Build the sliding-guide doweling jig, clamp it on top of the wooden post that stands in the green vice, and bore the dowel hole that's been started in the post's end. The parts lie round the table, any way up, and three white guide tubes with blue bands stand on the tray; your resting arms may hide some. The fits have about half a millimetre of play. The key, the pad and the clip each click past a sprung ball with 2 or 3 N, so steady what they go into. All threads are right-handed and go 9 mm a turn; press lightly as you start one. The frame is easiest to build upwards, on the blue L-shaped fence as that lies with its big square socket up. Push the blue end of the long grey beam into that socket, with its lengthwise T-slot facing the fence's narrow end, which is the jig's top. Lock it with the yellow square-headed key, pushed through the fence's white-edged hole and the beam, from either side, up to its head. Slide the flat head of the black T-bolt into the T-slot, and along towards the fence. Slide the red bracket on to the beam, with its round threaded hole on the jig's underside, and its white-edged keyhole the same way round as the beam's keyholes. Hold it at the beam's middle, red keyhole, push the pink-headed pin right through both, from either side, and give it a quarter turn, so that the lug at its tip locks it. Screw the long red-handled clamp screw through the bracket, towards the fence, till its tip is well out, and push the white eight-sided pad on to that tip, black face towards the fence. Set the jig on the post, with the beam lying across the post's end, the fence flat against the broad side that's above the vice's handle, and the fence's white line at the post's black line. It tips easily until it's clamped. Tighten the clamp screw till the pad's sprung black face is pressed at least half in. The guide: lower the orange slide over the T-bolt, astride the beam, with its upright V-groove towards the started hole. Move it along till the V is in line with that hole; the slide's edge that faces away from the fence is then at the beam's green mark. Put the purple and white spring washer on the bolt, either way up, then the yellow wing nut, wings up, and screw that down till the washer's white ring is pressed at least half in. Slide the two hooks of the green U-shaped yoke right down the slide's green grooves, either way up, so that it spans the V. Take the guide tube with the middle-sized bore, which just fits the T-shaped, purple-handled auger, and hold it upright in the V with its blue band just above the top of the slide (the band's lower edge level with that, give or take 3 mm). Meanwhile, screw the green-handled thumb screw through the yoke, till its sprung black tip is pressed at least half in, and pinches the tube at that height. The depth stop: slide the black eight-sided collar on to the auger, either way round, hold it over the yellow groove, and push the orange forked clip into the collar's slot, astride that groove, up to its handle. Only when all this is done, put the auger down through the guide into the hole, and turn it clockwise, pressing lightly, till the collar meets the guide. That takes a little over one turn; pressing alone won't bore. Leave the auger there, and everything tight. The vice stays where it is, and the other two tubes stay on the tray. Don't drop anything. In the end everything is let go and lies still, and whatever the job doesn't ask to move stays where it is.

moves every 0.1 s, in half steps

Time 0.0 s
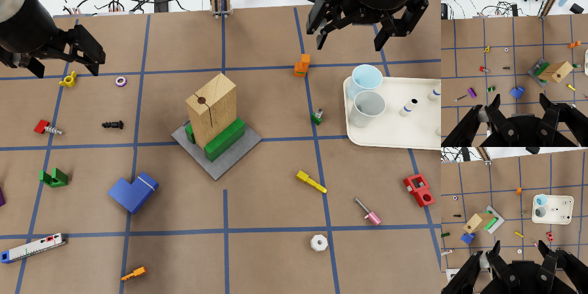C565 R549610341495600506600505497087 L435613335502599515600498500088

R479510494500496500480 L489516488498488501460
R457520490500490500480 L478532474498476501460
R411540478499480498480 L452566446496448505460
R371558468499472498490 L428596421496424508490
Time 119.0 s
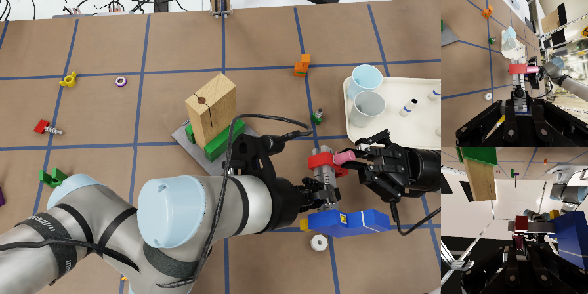C565 R549633304405469503496502400018 L543640289574563524566425494027

R496506501
R496506501
R496506501
R494506499
R496506501
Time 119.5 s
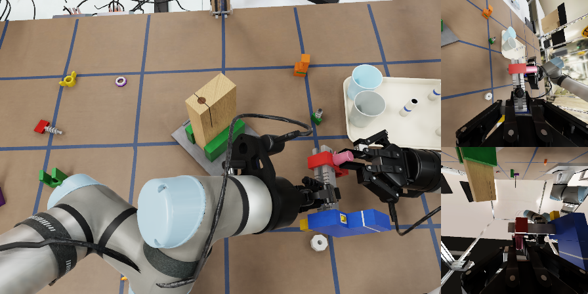C565 R549634304405468503496502400018 L542640289574563524566425494027

R497504499
R500500500
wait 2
R503498501
R503498501
R503498501507494500490
R503498501512486499490
R503498501526472499490
R503498501538458499490
R502500499547448498490
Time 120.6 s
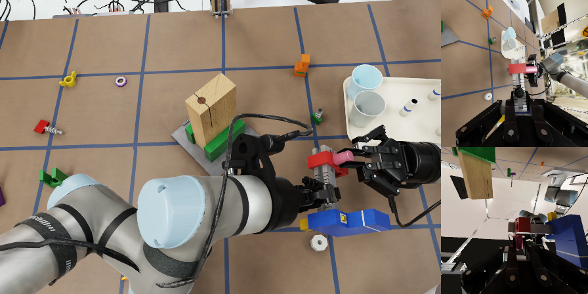C565 R549634304405469491506511401018 L543640289574563524566425494027

R503500498554440498490
R503500498555436497490
R504502499558434497490
R503502501558434497490
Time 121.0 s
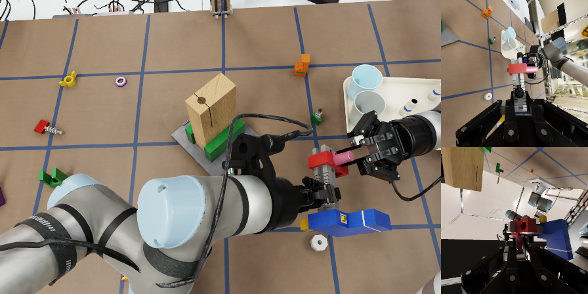C565 R549634304411475461531533411018 L543640289574563524566425494027

R503502501559434499490
R503502501559434499490
R503502501559434499490
R503502501560434496490
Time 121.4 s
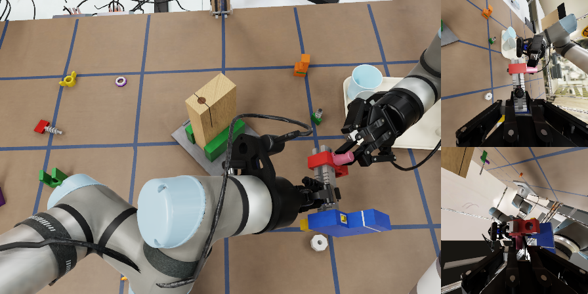C565 R549634303426489433553552433018 L543640289574563524566425494027

R503502501560434496490
R504502502560434496490
R504502502560434496490
R504500502557436498490
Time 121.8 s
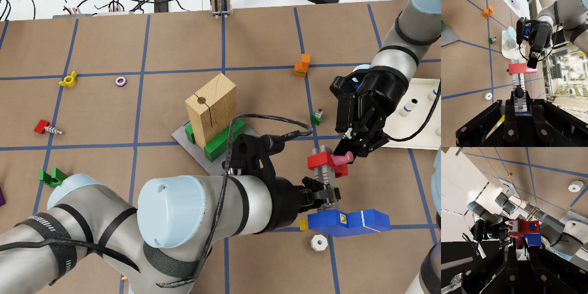C565 R549634303447509415568564464018 L542640289574563524566425494027

R504500502554440498490
R502498503545450499490
R502498503535462498490
R502498503523474499490
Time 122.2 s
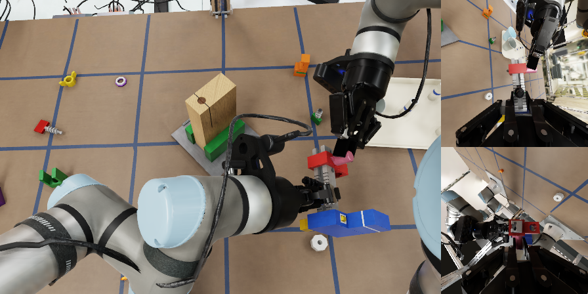C565 R549635303467526409573568493018 L542640289574563524566425494027

R502498503514484500490
R501498502509492499490
R501498502504496499490
hold
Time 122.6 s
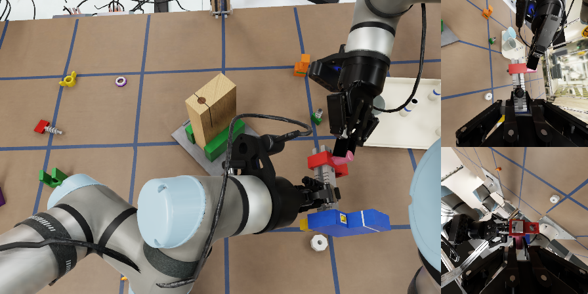C565 R549634303471529409573568499018 L542640289574563524566425494027

hold
hold
hold
R501498502503500501514
R501498502503500501514
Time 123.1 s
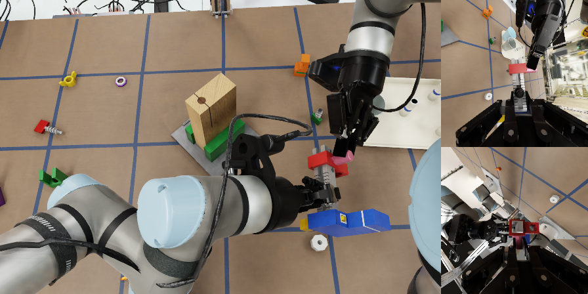C565 R549634303472530409573568499018 L542640289574563524566425494027

R501498502503500501514
R501498502502500499514
R503498501502500499510
hold
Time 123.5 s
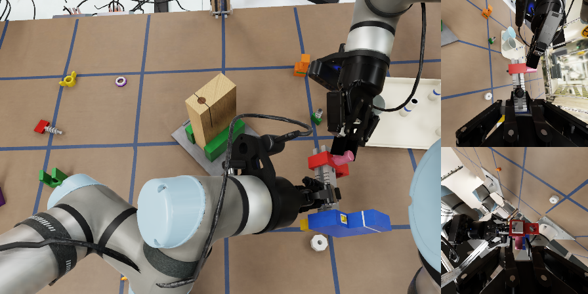C565 R549634304472530409573568500032 L543640289574563524566425494027

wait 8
R501496509
R504494517
R510486541
R519480562
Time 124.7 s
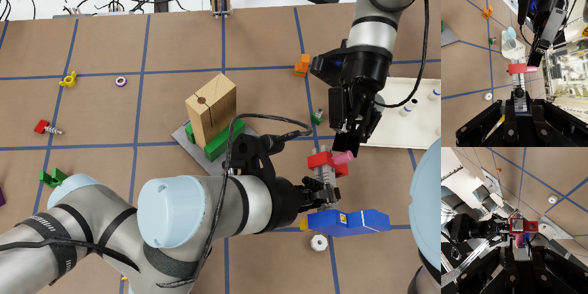C565 R550633306472531409573568500032 L542640289574563524566425494027

R521480568 L478510503502506506490
R521480568 L456522505501512512490
R508490548504498521494 L402536512503526527490
R495500532509494539494 L357550516505538537490
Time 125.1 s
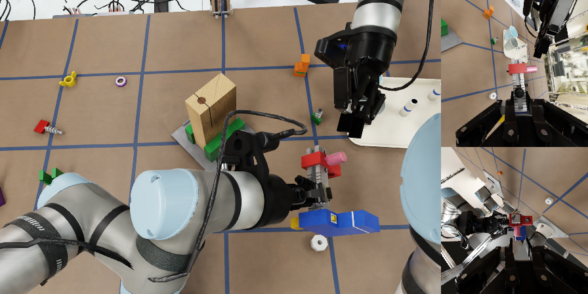C565 R552631313471531409572569501032 L537642290572566521569428490027

R474512515524488580494 L317552521508550548490
R457520504536482615490 L292550523511556553490
R445528500549478643500 L276548524513560556490
R437532496558476660500 L269546524516562557490
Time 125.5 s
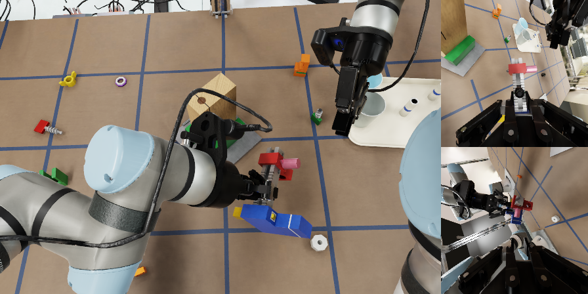C565 R548633314464529411537592515024 L514648294559580510579446471027

R433532494567476667500 L268554527520564556490
R431532493575476671500 L270564526522564555490
R429532494582478674500 L279584525525562553490
R426534494588478677500 L286602525528558549490
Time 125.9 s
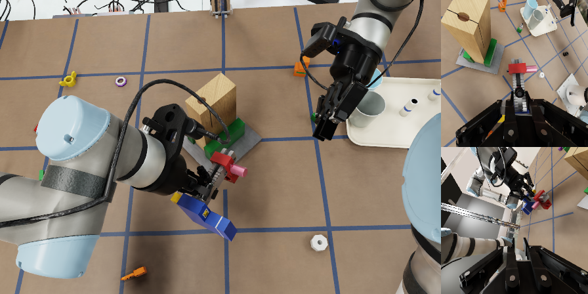C565 R541636314454526415473587541022 L487656297541591505578468446027

R423534493597478678500 L301628522527554544490
R423536493605480680500 L312646521528550539490
R421536493613480682500 L336654520527544533490
R418538492622482683500 L355658517524540529490
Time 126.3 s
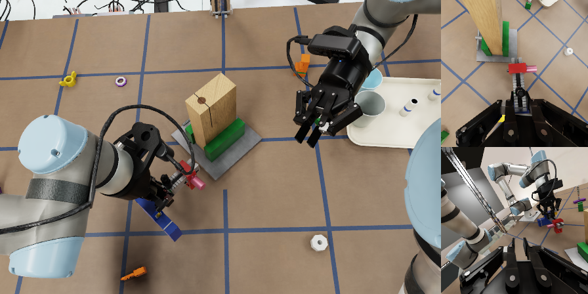C565 R534640313445522420429538559022 L464672301527596510568488428027

R415540492631484682500 L388634512519530521490
R413540493639484684500 L415610509514524517490
R411542492648486683500 L445574503508514512490
R411542492658488683500 L467546500504508507490
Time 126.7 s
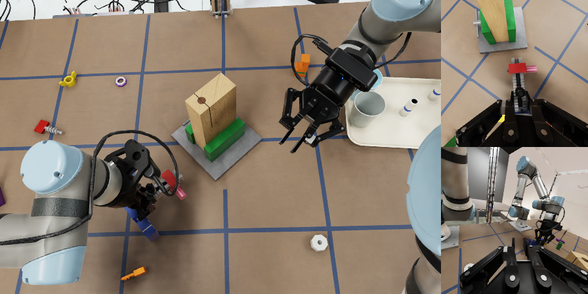C565 R526643313436519425424468557022 L453686302520597514560499420027

R411542492659490675500 L483526499502504503490
R412540491661492670500 L492514498
R422536492646494648500 L496508498
R432532492627496627500 L496506498
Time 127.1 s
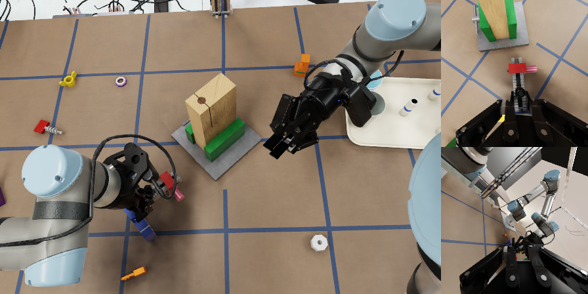C565 R519647312429516432455414526022 L451688302520597514559500419027

R448524494600498597500 L498504497
R463518495571498568500 L499504498
R476510497544500541500
R486506497523500521500
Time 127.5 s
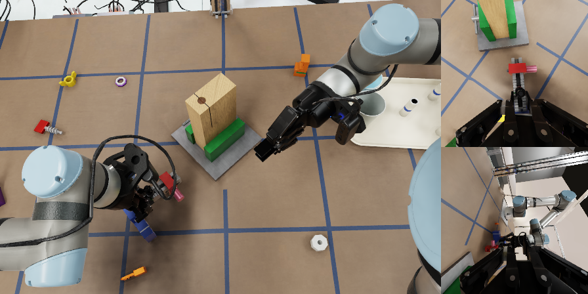C565 R514649312424515437486401494022 L451688302520597514559500419027

R492502498511500509500
R494502499506500506500
R496502498
hold
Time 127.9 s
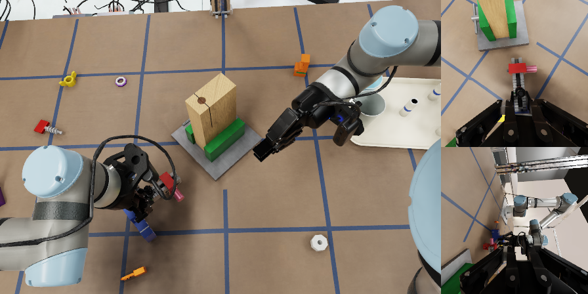C565 R514649311423514438489401491022 L451688302520597514559500419027

hold
L499502498
L499504498
L500506500
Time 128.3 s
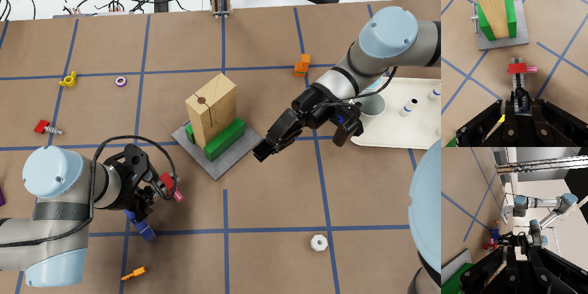C565 R513649311423514438489401490022 L451688302520597514559500419027

L500508500
L500506500
L500506500
L500506500
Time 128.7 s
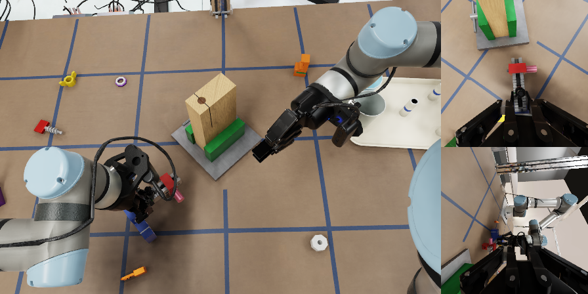C565 R513649311423514438490401490022 L451689302520597514559500419027

L500506500
L498506501
L498506501
L500506500
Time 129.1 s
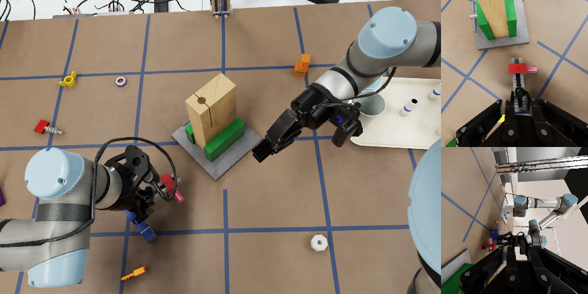C565 R513649311423514438490401490022 L451690302520597514559500419027

L500500500
hold
L499498498
L501496497
L499494498
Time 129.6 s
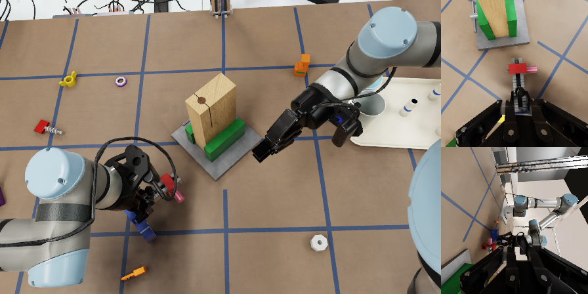C565 R513649311423514438489401490022 L451690302520597514559500419027

L500492500
L500492500
L499494503
L499494503
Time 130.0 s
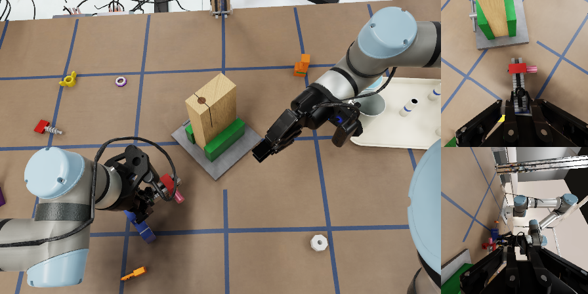C565 R513649311423514438489401490022 L451689302520597514559499419027

L499496503
L499496503
L499496503502500499516
L499496503502500499516
L499496503502500499516
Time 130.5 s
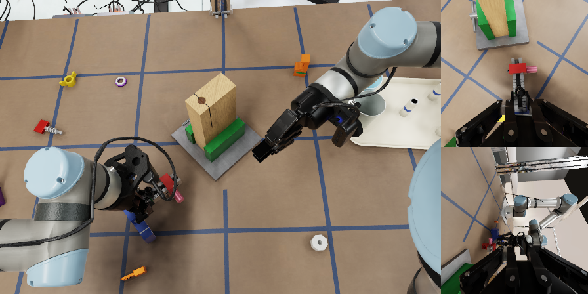C565 R513649311423514438489401490022 L451689302520597514559500419027

L501496502502500499516
L501498502500500500516
hold
hold
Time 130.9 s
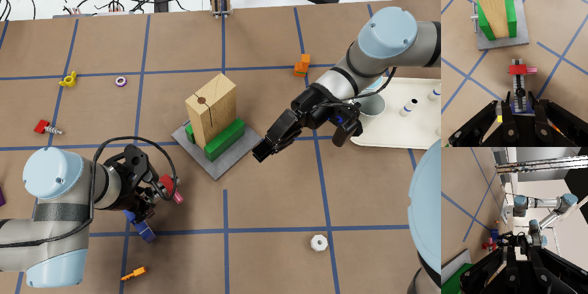C565 R513649311423514438489401490022 L451689302520597514559500419043

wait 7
L496488498
L495476496
L487440492
L481406489
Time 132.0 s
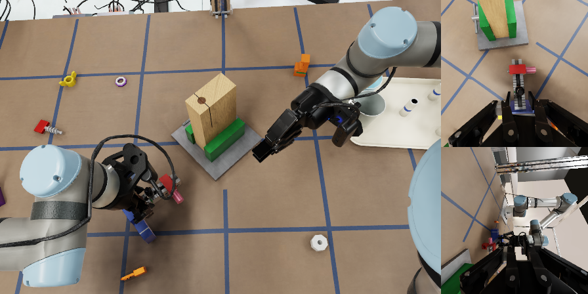C565 R513649311423514438489401490022 L451686302520597514559499419043

L477392487500496500490
L474386486500494500490
L458406502497476499490
L444426518492462498490
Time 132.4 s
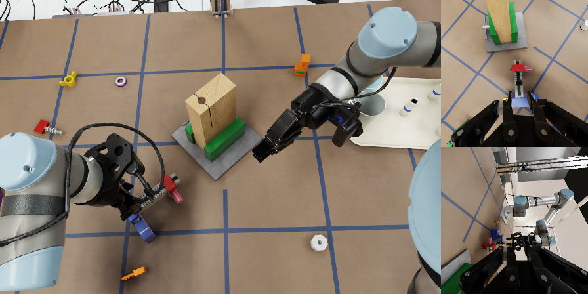C565 R513649311423514438489401490022 L447674300519597514562499422035

L416456546486438497500
L393480571482418498500
L368502597479396497500
L347518616474378498500
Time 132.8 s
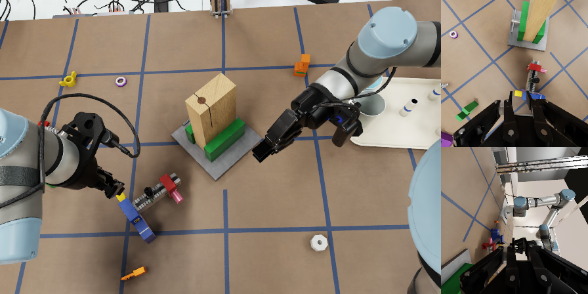C565 R513649311423514438489401490022 L436670308516598513583493445033

L332530631473366496500
L322536637472358497500
L317538641473354499500
L316540642473352499500
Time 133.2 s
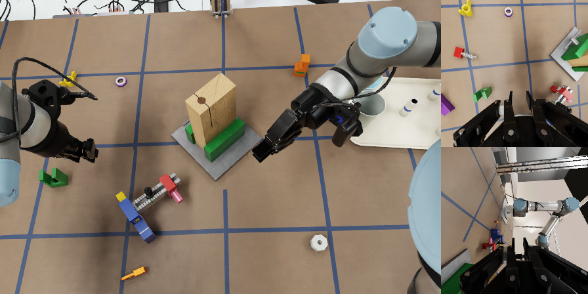C565 R513649311423514438489401490022 L415674324511599509599489501033

L314540643474352501500
L314540643475352502500
L321540638478356503500
L328540631478362503500
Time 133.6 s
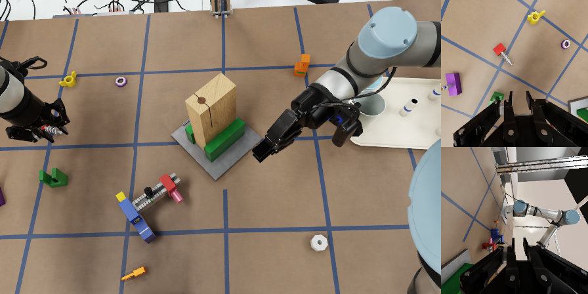C565 R513649311423514438489401490022 L393678342506600503580493559033

L350542614481378503500
L369544599483394504500
L404550573488424503500
L431556551492448503500
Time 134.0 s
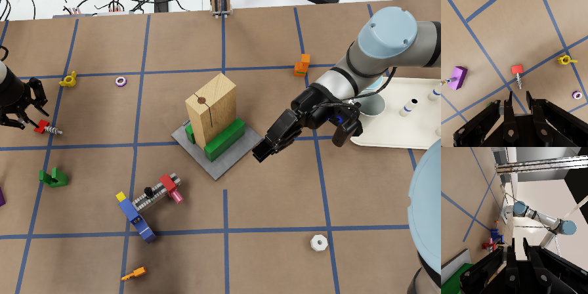C565 R513649311423514438489401490022 L378684354505600499546499589033

L458554530496470501500
L475548517498484501500
L487534509500492500500
L493522504
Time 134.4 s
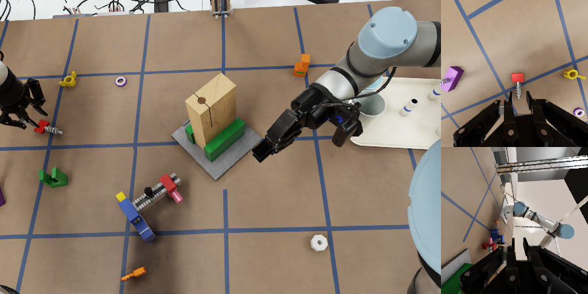C565 R513649311423514438489401490022 L374689357504600498538501593033

L497512502
L498508501
L499506498
L499504498
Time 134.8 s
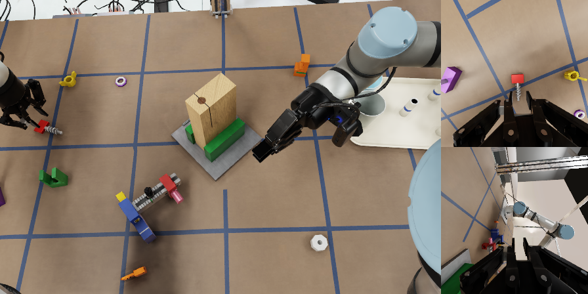C565 R513649311423514438489401490022 L374690357504600498537500593033

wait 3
L501514497
L501528497
L502550496
L505570497
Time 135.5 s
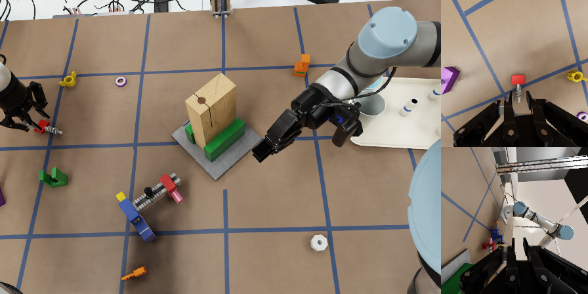C565 R513649311423514438489401490022 L374693357504600498537500593033

L505570497
L505564497
L503548498
L503534498
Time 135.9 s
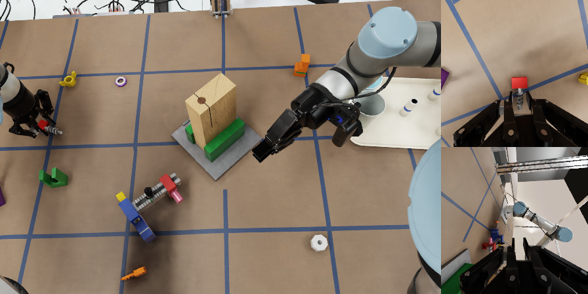C565 R513649311423514438489401490022 L374701356504600498537500593033

L502522499498500501467
L503512501498500501467
L503506501498500501467
hold
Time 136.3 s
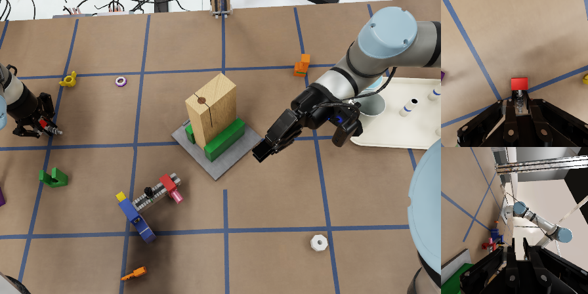C565 R513649311423514438489401490022 L374703357504600498537501593020

L502502499498500501476
L502502499498500501483
L502502499500500500483
L502502499500500500483
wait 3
L500500500
hold
L500498500
L500496500
L500494500
L501492497
L499492498
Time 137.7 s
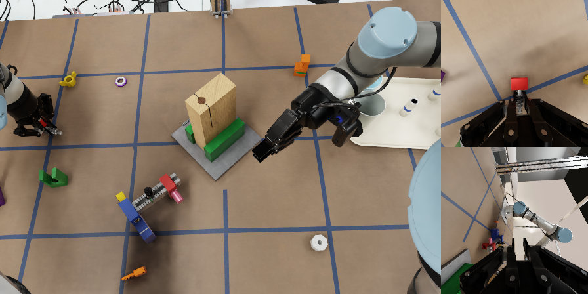C565 R513649311423514438489401490022 L374703356504600497537501593017

L500492500
L500492500
L500494500
L500484500
L500472500
L500440500
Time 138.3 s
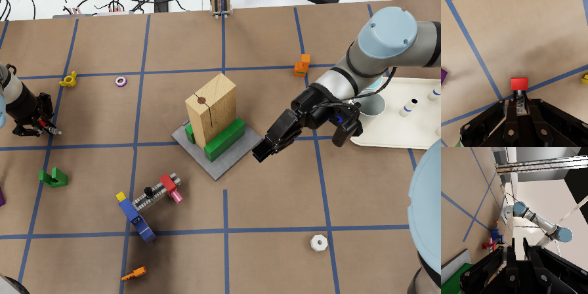C565 R513649311423514438489401490022 L374702356504600497536501593017

L499410503
L511396498503510501490
L522392493503518501490
L557402477506536501490
